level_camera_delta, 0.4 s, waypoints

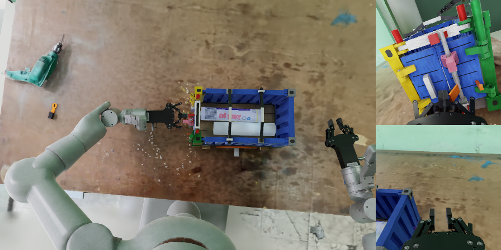R 441 892 108, -14 26 95, 99 2 14, 20. L -12 1044 157, 100 -2 2, 3 27 -96, 0. Camera 1150, 0 99 12, 100 0 0

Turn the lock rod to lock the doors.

R500500500500500500499 L489500479499500500500
